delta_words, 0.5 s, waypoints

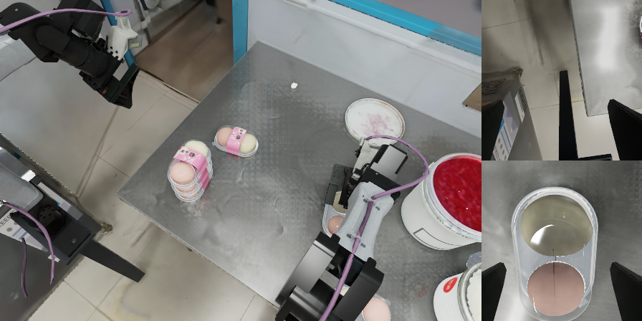R 282 756 299, 14 90 41, 96 -1 -30, 87. L -304 579 520, 32 89 33, 73 -1 -69, 87. Camera 823, 0 87 49, 100 0 0

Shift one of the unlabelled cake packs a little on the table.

R left 6 down 24 near 7 tipnear 1 tipleft 1 L right 68 up 15 away 27 tipaway 2 cw 15 tipright 2 open 1
